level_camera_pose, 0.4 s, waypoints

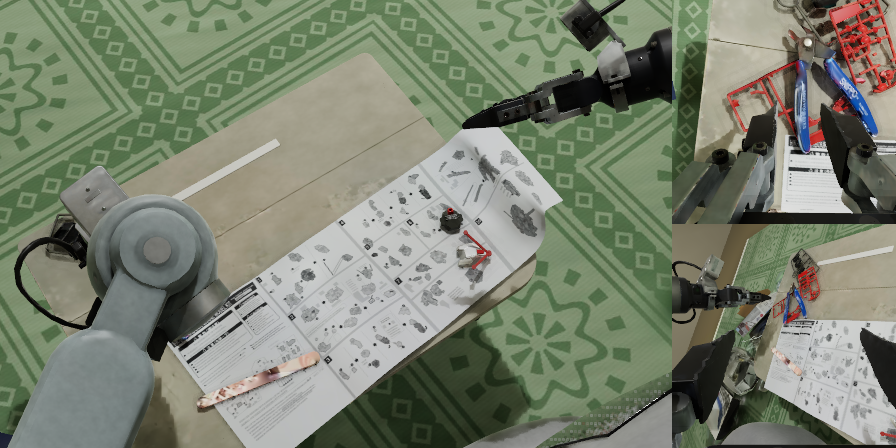R 136 728 485, -92 39 -7, 28 76 58, 78. L -203 871 360, -23 93 28, 75 -1 66, 27. Camera 950, 0 89 45, 100 0 0
R534682371408539493528576558078 L449718340477593528575499566027

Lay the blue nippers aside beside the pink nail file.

R531682372406532487521582553076 L449722343478595521572501569026
